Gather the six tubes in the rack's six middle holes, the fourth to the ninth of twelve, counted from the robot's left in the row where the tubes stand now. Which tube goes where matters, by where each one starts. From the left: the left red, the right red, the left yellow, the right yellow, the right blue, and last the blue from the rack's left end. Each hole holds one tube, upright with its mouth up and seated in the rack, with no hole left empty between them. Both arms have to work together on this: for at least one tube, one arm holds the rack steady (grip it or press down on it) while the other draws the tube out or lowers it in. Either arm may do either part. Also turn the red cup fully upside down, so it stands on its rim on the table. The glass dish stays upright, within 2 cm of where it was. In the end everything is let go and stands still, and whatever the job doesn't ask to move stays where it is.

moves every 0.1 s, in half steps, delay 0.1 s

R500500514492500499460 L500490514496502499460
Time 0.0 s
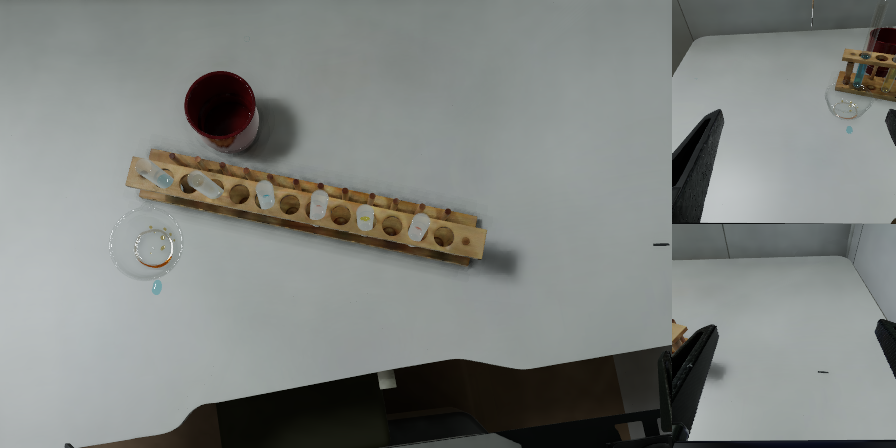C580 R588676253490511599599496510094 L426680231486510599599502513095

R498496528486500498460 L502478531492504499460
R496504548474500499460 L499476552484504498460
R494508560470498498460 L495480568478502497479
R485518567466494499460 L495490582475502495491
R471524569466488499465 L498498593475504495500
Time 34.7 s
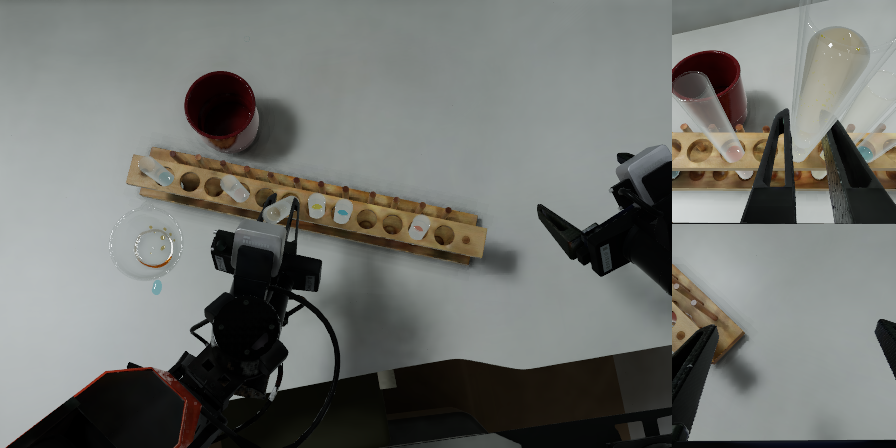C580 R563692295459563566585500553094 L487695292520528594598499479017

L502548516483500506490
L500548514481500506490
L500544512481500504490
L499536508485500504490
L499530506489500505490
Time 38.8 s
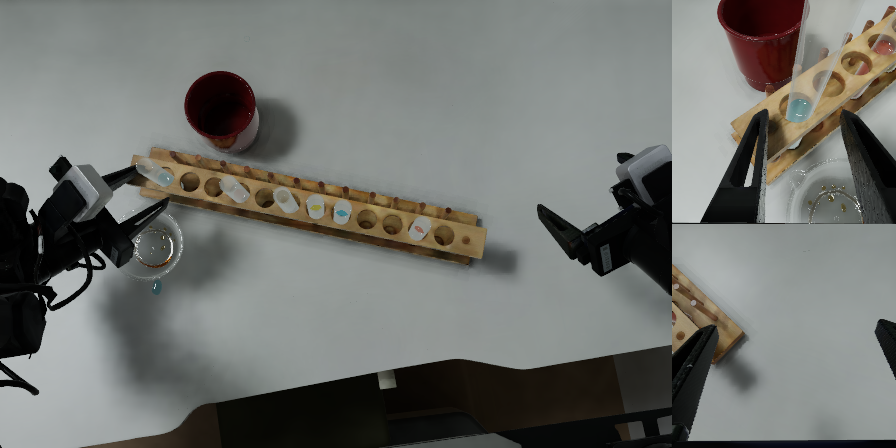C580 R563692295459563566585500553094 L451708299572538558562500422041

L534502519500506500485
L521502511500502500472
L512502504500502500480
L504500499498500500490
L504502499498500500492
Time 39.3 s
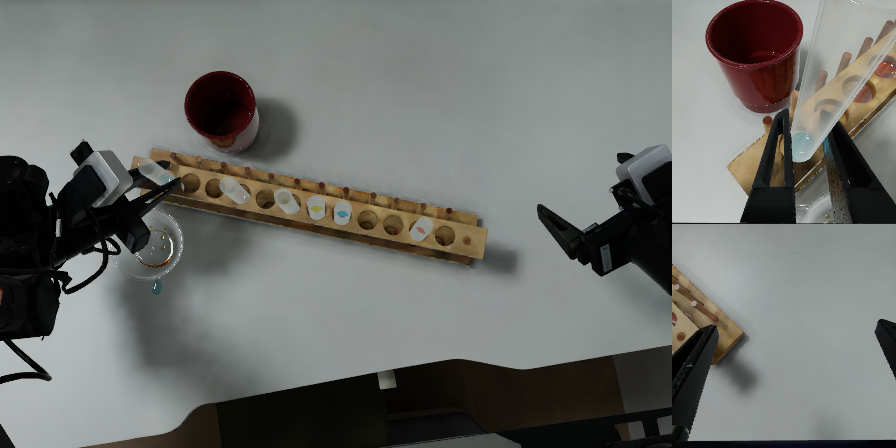C580 R563692295459563566585500553094 L455708302574538555559501419017

L504482501498500498492
L504462503498498498492
L495436505498494498490
L487412508502492498490
L487402510504492499490
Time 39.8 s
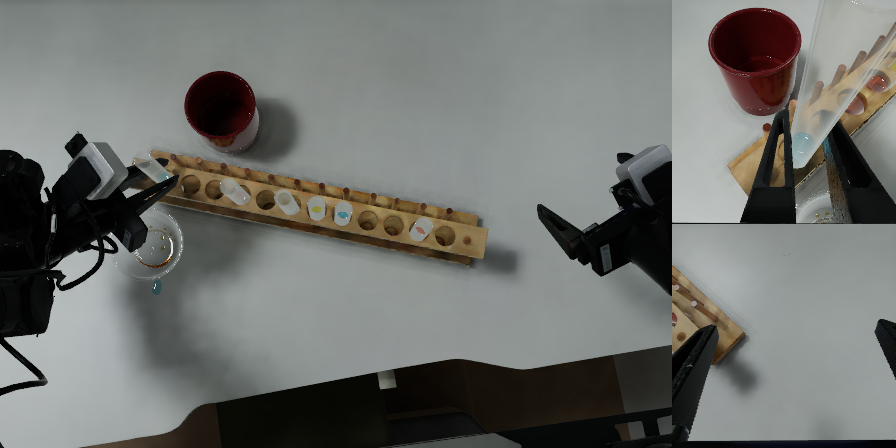C580 R563692295459563566585500553094 L455705302574539554560496420017

L489400509504492499490
L493416505504494499490
L496432503506496499490
L496464503
L496486503502498500490
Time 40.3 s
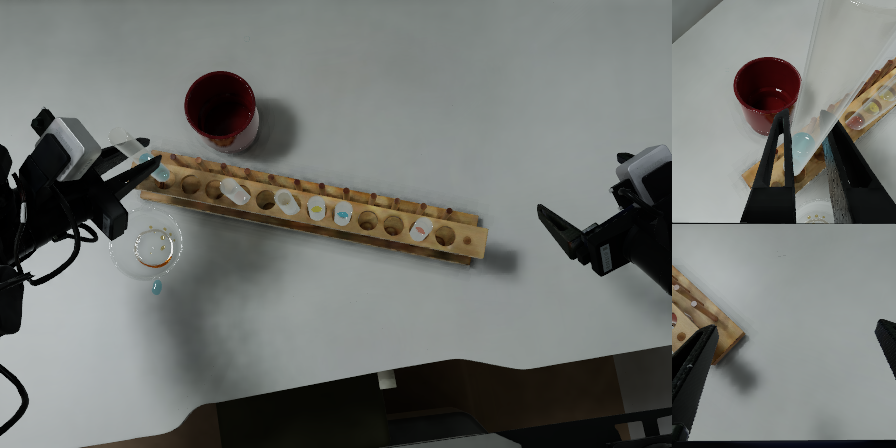C580 R563692295459563566585500553094 L454687303573538557563495423017

L496498501
L496498501
L496498501
L496498501
L496498501
hold
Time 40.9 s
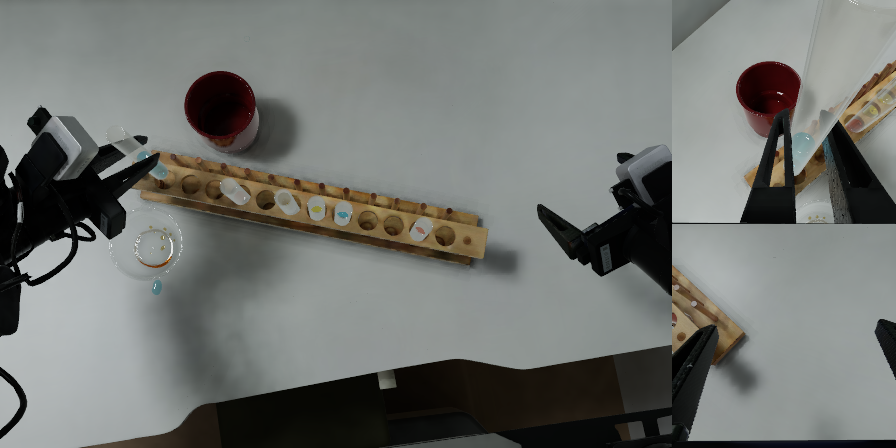C580 R563692295459563566585500553094 L454686303573537558564495423017

hold
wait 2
L513498490502494498490
L527494479507490495490
L542494459511482491490
L545496452514472488490
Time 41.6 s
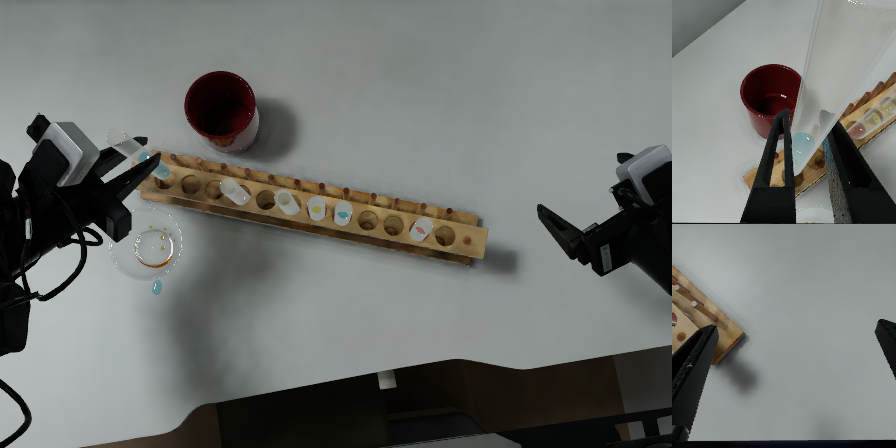C580 R563692295459563566585500553094 L455685303568534565570495429017

L548500440514470488490
L551504438514472488490
L552504440505474493490
L554506443496478497490
L571506449494484499490
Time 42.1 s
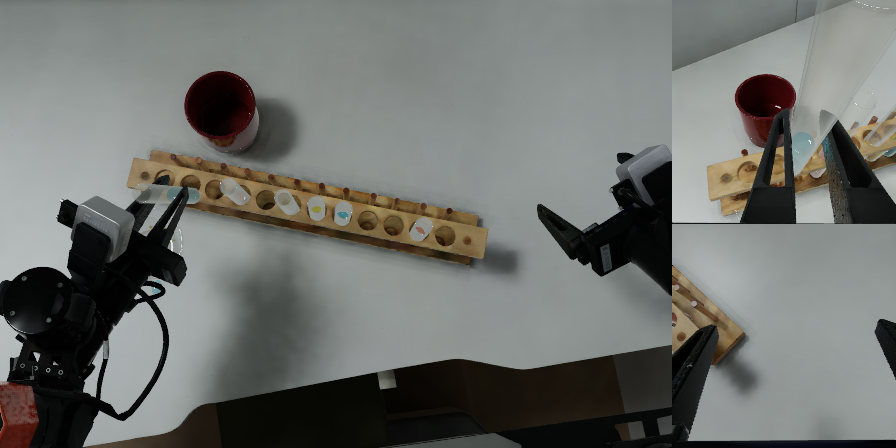C580 R563692295459563566585500553094 L462685293545523586589494455017

L589496455500488498490
L619498457503492496490
L639500458503496496490
L651504458504498499490
L651506460506496499490
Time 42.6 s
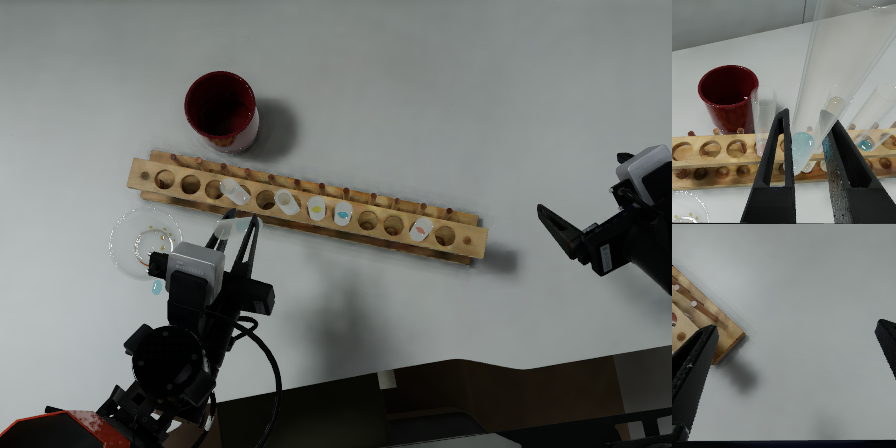C580 R563692295459563566585500553094 L481684286528520594596493473017

L636510462508498499490
L620514466508500499490
L591518486504500501490
L572518506
L539518527497498504490
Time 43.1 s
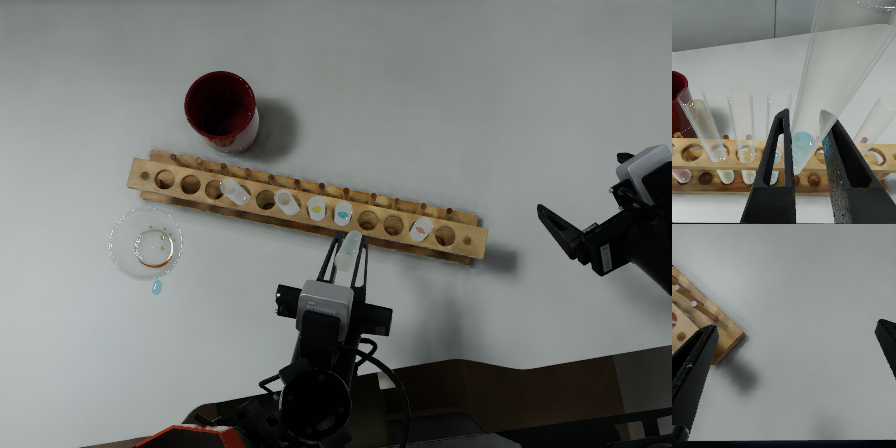C580 R563692295459563566585500553094 L504684281523514596597491479017

L515514540
L502510531
L496506516
L500506502
hold
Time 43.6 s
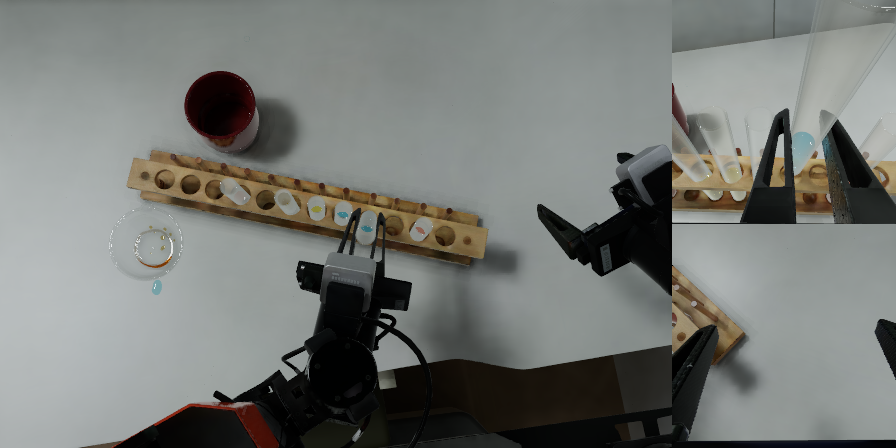C580 R563692295459563566585500553094 L508686287521515597598492480017

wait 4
L500510500
L502518502
L501524504
L499530504
L499536506
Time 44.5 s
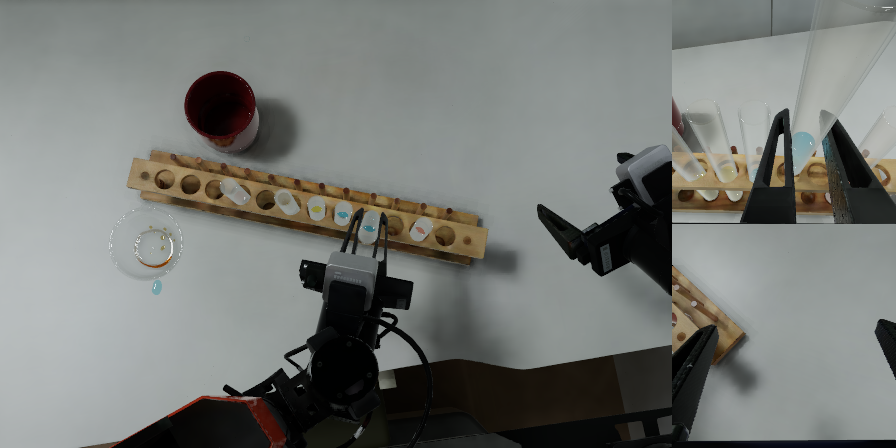C580 R563692295459563566585500553094 L509688287521515597598492480017

L499540508497500504490
L501548510491502505490
L500550512487502504490
L500548514485500504490
L500546514483500504490
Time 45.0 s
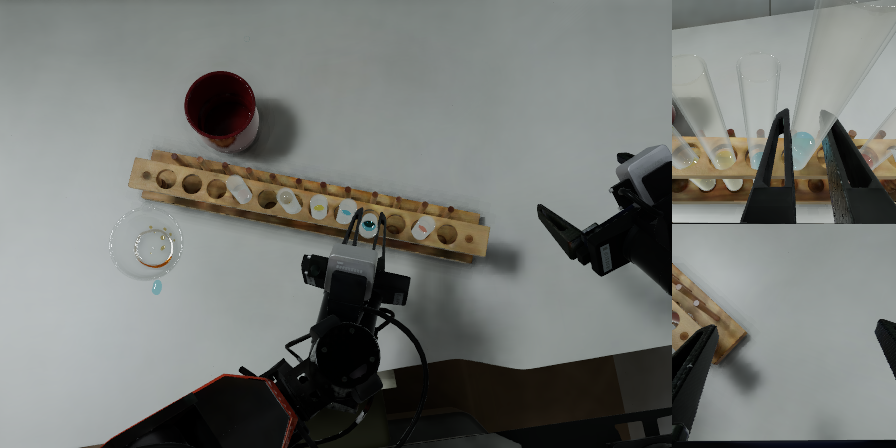C580 R563692295459563566585500553094 L509697289522520595597493479017

L500542512483500504490
L501536510485500504490
L501530508490500503490
L501524506492500503490
L499514506
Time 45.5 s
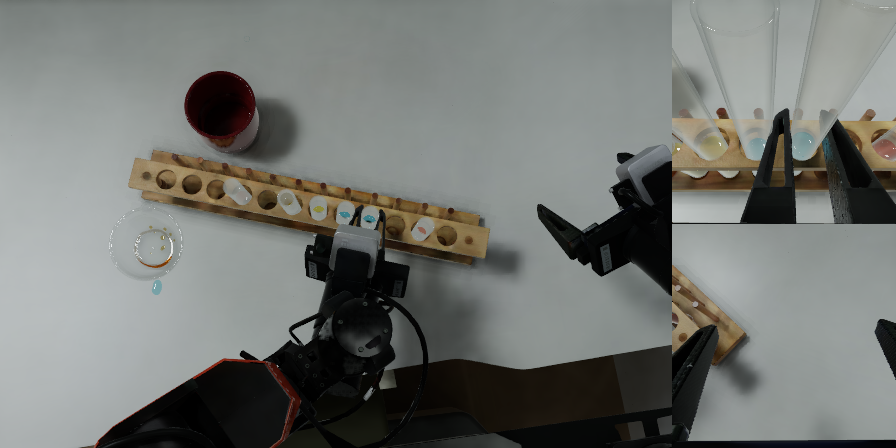C580 R563692295459563566585500553094 L510706291522532592598493479017

L501504504
hold
hold
hold
hold
L500498500500500498514
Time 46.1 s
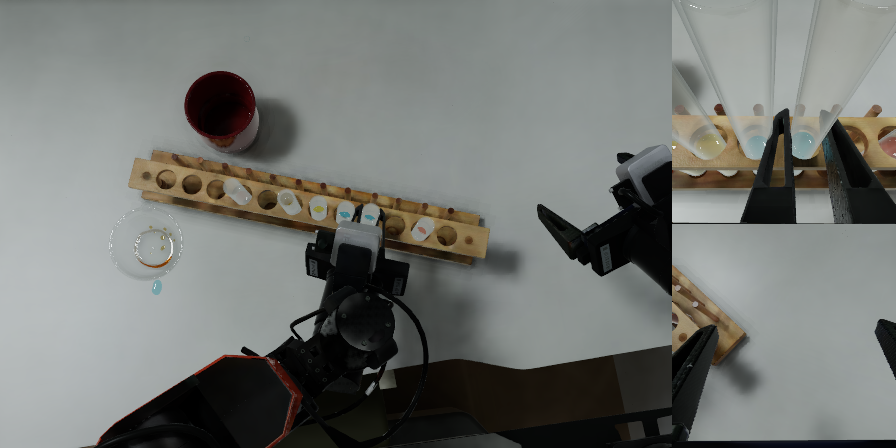C580 R563692295459563566585500553094 L510708292522534592598494479017

L500498500500500498510
L497496490500506500507
L495494479502514500500
L495492461502520500500
L499492449500520500500
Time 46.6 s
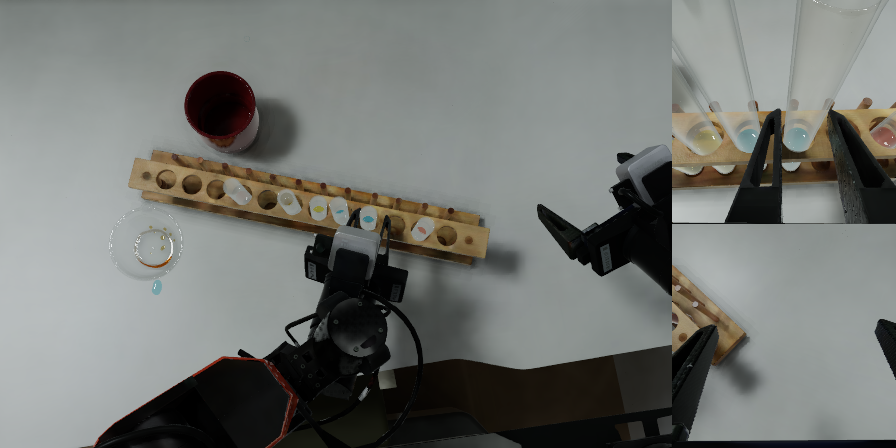C580 R563692295459563566585500553094 L510707290526533591596493475026

L504492452498510502500
L514492457497502504500
L539496465495494507515
L563502468490490511515
L576498476491492509509
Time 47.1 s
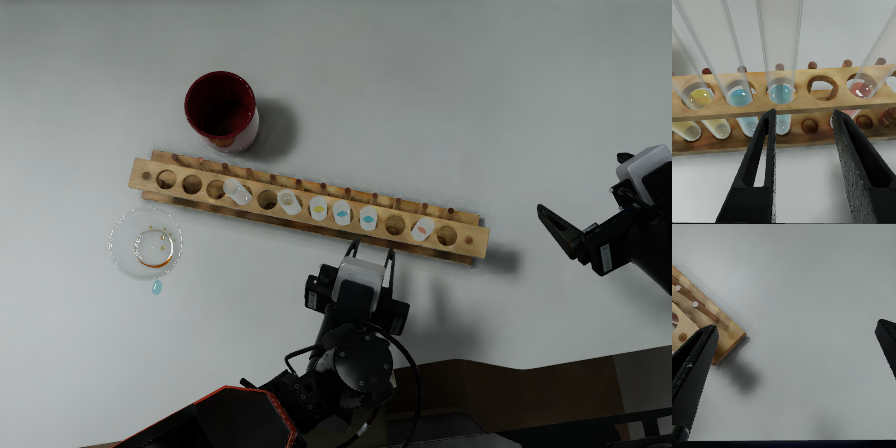C580 R563692295459563566585500553094 L512708281526538589596496473036

L573496480493492509500
L544502502495494505500
L523506521497496504500
L503508521
L498508512
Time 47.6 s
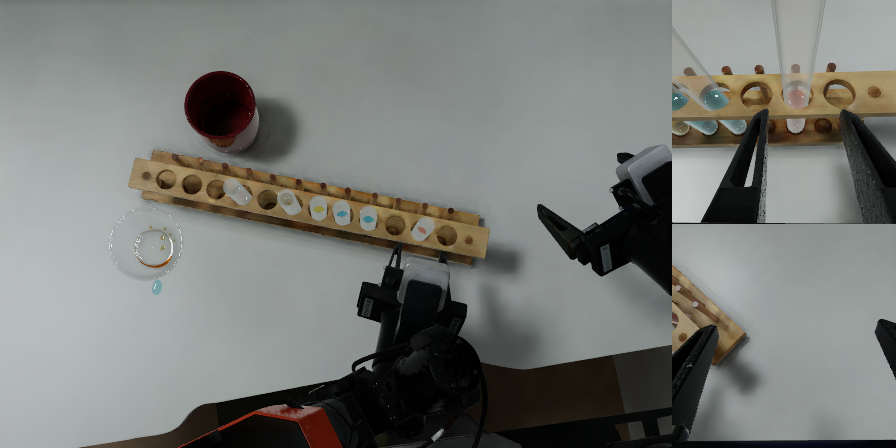C580 R563692295459563566585500553094 L523707281519543588598500479041

L500504502
hold
hold
hold
L500504512
L502504527
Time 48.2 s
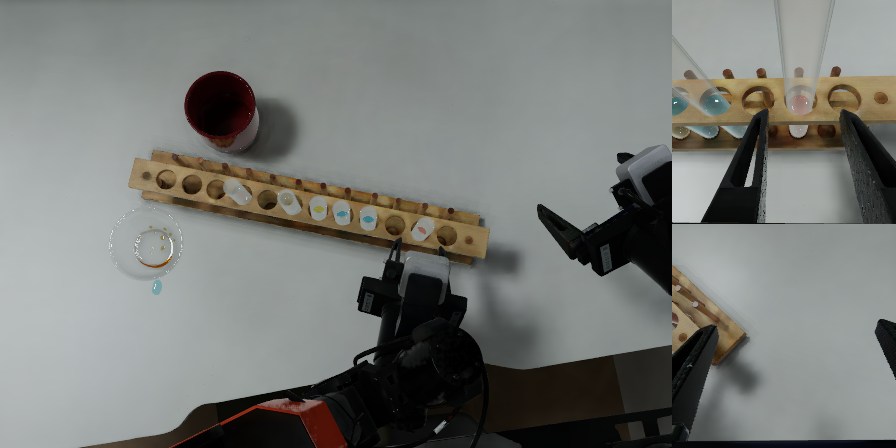C580 R563692295459563566585500553094 L523708282518543588598500480041

L503506535500498500485
L503506537500498502485
L501506522500500502473
L499504510500500502480
L500504500500500502490
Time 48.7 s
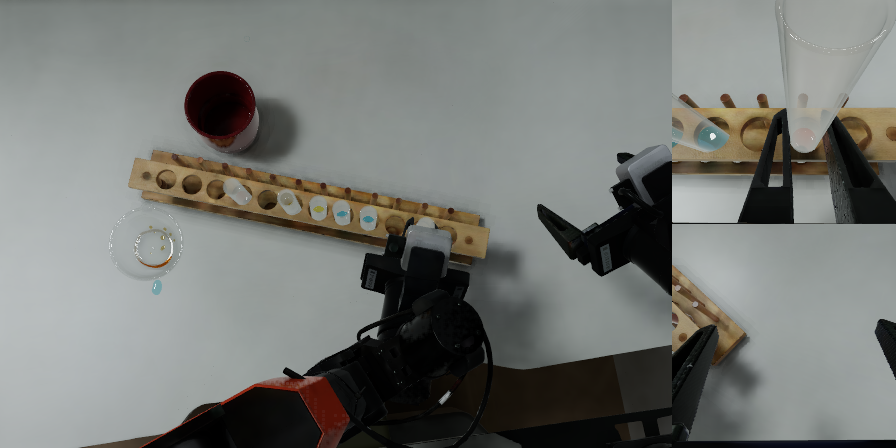C580 R563692295459563566585500553094 L524708288517543588598500481018

L500502500500502500492
L500484500500504500492
L500464502500506500492
L500434502502508500490
L502410502502508498490
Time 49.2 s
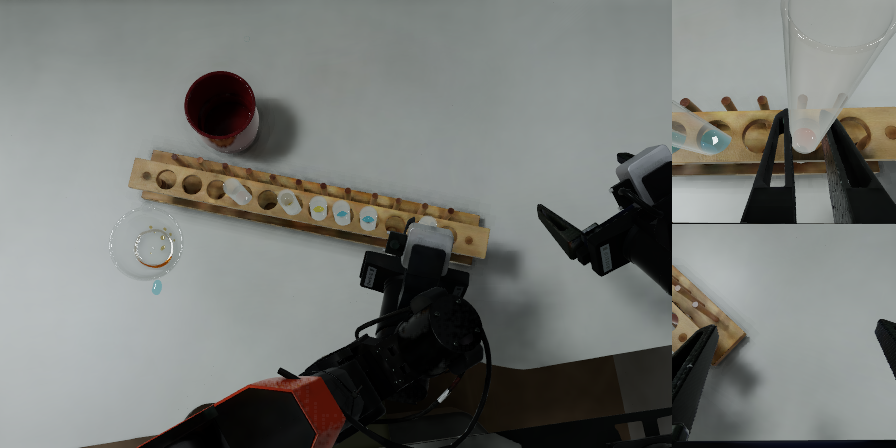C580 R563692295459563566585500553094 L524707288519545587598501478017

L502400502504508497490
L502398502505508495490
L500414502503508494490
L500430502503506494490
L500460502
